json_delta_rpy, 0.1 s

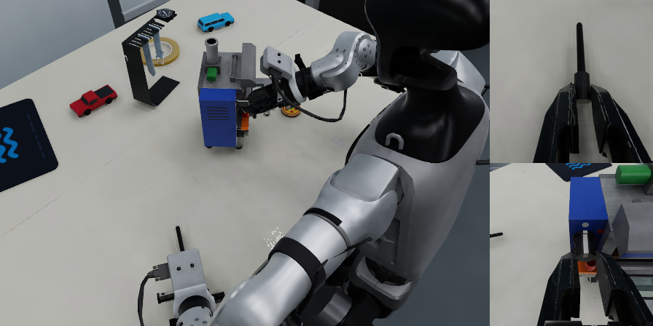R 290 3 159, 67 56 -49, 63 -77 -1, 17. L 188 286 33, 71 -45 -54, -55 -84 -3, 13. Camera -78 437 711, 40 -46 -79, -75 -66 0

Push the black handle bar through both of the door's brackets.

{"right": {"position": {"x": -0.8, "y": -0.8, "z": 0.0}, "rotation": {"roll": 0.1, "pitch": 0.2, "yaw": 0.0}, "grip": 0.38}, "left": {"grip": 0.00}}
